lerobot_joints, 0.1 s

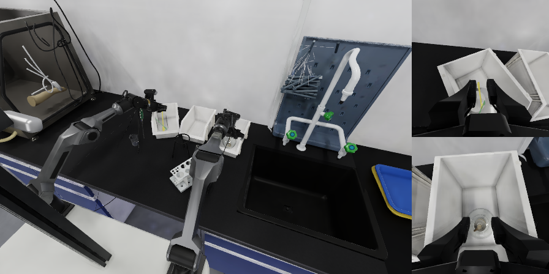R joints 1 138 -125 -6 51 13, 598 -304 82, 53 -7 -85, -14 -99 0, 39. L joints -15 145 -138 -1 41 -16, 640 125 129, 72 -19 -66, -7 -98 20, 18. Camera -136 -410 746, 70 23 -68, 32 -95 0
{"right_j1.pos": 1.1, "right_j2.pos": 138.0, "right_j3.pos": -124.7, "right_j4.pos": -6.4, "right_j5.pos": 51.4, "right_j6.pos": 13.2, "right_grip.pos": 40, "left_j1.pos": -15.2, "left_j2.pos": 144.5, "left_j3.pos": -138.2, "left_j4.pos": -1.1, "left_j5.pos": 40.9, "left_j6.pos": -16.2, "left_grip.pos": 18}

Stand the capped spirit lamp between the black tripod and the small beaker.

{"right_j1.pos": 1.1, "right_j2.pos": 138.0, "right_j3.pos": -124.7, "right_j4.pos": -6.4, "right_j5.pos": 51.4, "right_j6.pos": 13.2, "right_grip.pos": 40, "left_j1.pos": -15.5, "left_j2.pos": 145.4, "left_j3.pos": -136.8, "left_j4.pos": -0.1, "left_j5.pos": 37.3, "left_j6.pos": -16.6, "left_grip.pos": 19}
